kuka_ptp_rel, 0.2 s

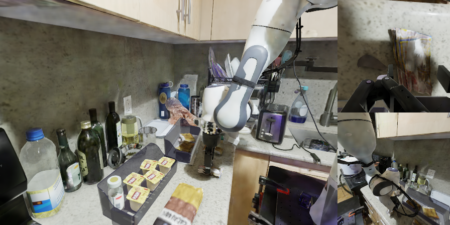R joints -17 14 7 -153 -9 166 -16, 408 -58 38, -1 0 -100, -23 97 0, 66. Camera 200 578 487, 52 -80 -31, -84 -55 1

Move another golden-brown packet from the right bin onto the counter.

PTP_REL {A1 -0.12, A2 -5.70, A3 0.56, A4 1.74, A5 3.65, A6 -7.90, A7 -3.84}
GRIP(87.5)
